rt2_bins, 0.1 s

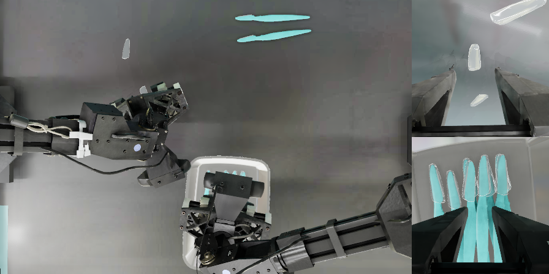R -117 -34 41, 37 -10 -92, -16 -99 4, 18. L 74 129 28, 38 15 -91, -37 93 -1, 36. Camera -12 -9 870, 1 2 -100, 1 -100 -2

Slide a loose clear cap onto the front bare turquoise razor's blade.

0 132 127 135 128 128 136 185 128 128 127 128 128 128 113
